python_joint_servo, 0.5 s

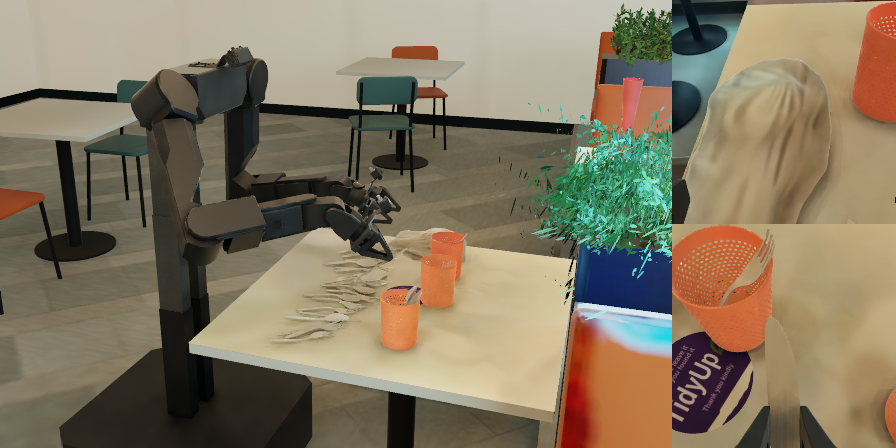R joints -39 32 57 -94 -47 -27 43, 539 -128 150, 71 28 -65, 37 -93 1, 14. L joints -4 -6 2 104 4 1 -32, 440 251 117, 92 5 -38, 4 -100 -2, 99. Camera 1003 -1722 833, -33 88 -34, 94 35 0
right.servo_j([-0.676, 0.567, 0.996, -1.647, -0.821, -0.470, 0.757])
right.gripper.move(0.014)
left.servo_j([-0.077, -0.097, 0.039, 1.822, 0.074, 0.017, -0.564])
left.gripper.move(0.099)

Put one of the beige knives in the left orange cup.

right.servo_j([-0.734, 0.265, 1.026, -1.520, -0.663, -0.569, 0.558])
right.gripper.move(0.008)
